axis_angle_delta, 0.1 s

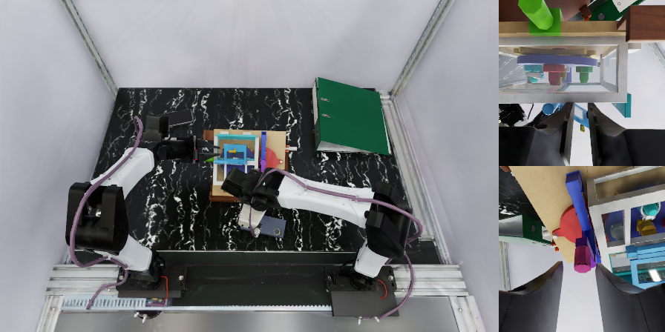R 260 -25 175, 57 -3 -82, 24 96 13, 36. L 345 125 181, 37 -73 -58, 82 -3 57, 16. Camera -178 10 968, 51 1 -86, 0 -100 -1

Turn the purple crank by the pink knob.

right position: 0.6 0.4 -0.9; rotation: 0.31 0.67 -0.67 0.5
left position: 0.0 0.0 0.0; rotation: 0.77 -0.27 0.58 0.1; gripper: 1.6
